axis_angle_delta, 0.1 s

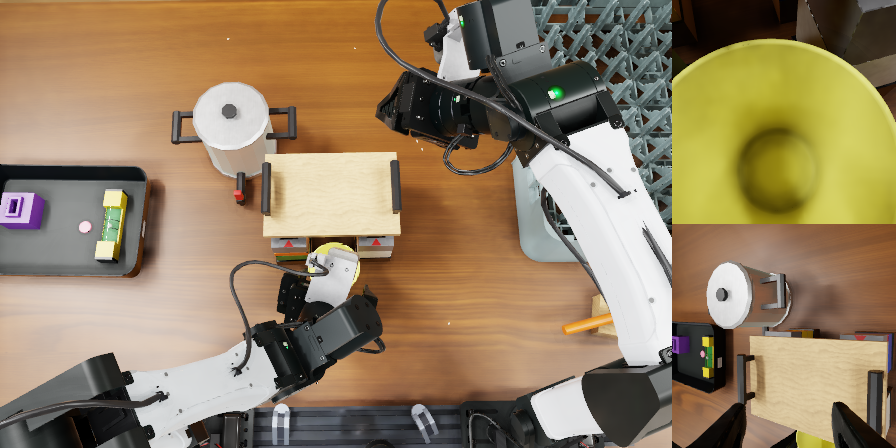R 365 -50 285, 35 53 -77, -1 -82 -57, 44. L 207 31 51, 66 -20 -72, -28 -96 0, 92. Camera 33 24 898, 30 0 -95, -1 -100 -1

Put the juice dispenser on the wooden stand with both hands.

right position: 4.9 5.3 1.0; rotation: 0.82 0.26 0.51 22.1; gripper: 4.4
left position: -1.7 -0.2 4.0; rotation: -0.82 -0.54 0.22 4.4; gripper: 9.3
